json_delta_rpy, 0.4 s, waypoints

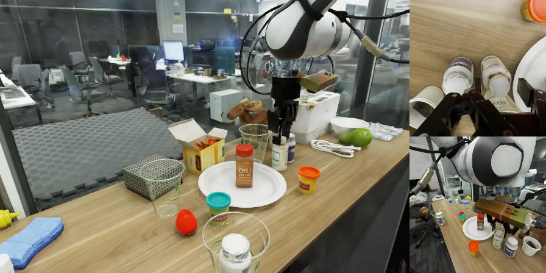R 596 -193 95, 0 1 -100, -3 100 1, 50. Camera 298 433 368, 64 -68 -37, -74 -67 -4

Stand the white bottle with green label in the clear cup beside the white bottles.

{"arm": {"position": {"x": -1.8, "y": 0.6, "z": 3.7}, "rotation": {"roll": -0.1, "pitch": -0.1, "yaw": -0.4}, "grip": 0.60}}
